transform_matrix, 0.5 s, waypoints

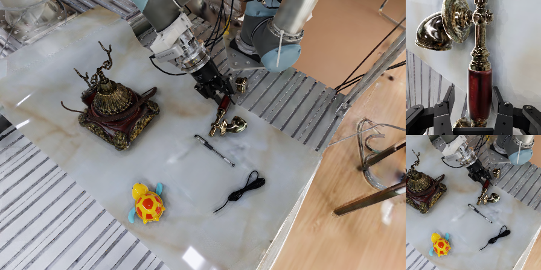R 298 83 31, -18 60 -78, 20 -75 -63, 53. Camera 732 300 656, -40 -28 -87, -62 78 3
matrix: 0.963 0.204 -0.178 0.298 0.270 -0.750 0.604 0.083 -0.010 -0.630 -0.777 0.031; gripper: 0.053

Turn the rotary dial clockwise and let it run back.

matrix: 0.976 0.139 -0.166 0.331 0.213 -0.761 0.613 -0.009 -0.041 -0.634 -0.772 0.090; gripper: 0.088
